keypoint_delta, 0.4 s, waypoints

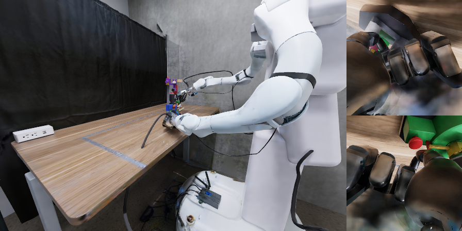R 27 195 1121, -36 86 -36, 70 0 -71, 0, tips -15 -157 236, -17 -164 237, -5 -143 145, 21 -137 143, 37 -147 131. L 29 246 818, 41 46 79, -91 12 40, 0, tips -34 165 220, -38 173 223, -20 155 132, 0 156 130, 15 166 116. Camera 294, 0 26 97, 100 0 0

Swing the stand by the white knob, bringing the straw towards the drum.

R500500500t500500500i500499500m500500500r500500500l500500500 L492496463504500499504500499t500500500r500500500
